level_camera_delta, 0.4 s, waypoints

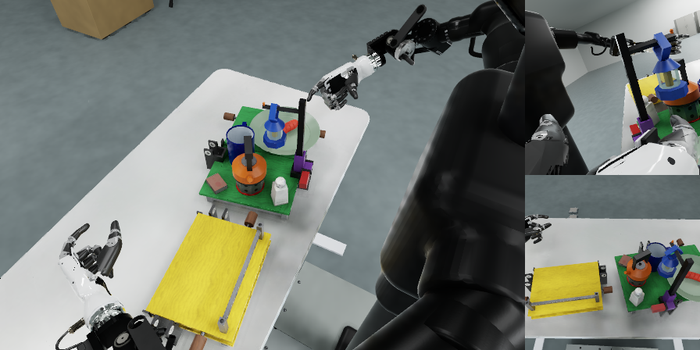R 165 537 687, -37 -5 -93, -88 35 33, 96, tips -15 88 202, -11 198 203, -29 117 165, -49 121 160, -70 124 156. L -292 533 327, 3 -15 99, -98 21 6, 48, tips 19 95 206, 20 173 209, 30 114 157, 51 119 153, 72 124 149. Camera 697, 0 77 64, 100 0 0

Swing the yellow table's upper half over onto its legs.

R500500500 L577541421445518520499
